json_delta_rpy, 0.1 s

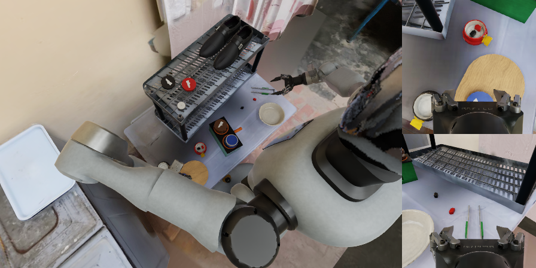R 359 -488 50, 55 60 -58, 74 -68 0, 86. L 277 225 62, 15 -32 -94, -93 -36 -3, 78. Camera 88 256 1091, 27 -21 -94, -62 -79 0

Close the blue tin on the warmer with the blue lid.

{"right": {"grip": 0.84}, "left": {"position": {"x": -8.5, "y": 6.7, "z": -2.0}, "rotation": {"roll": -0.4, "pitch": 0.9, "yaw": -0.6}}}
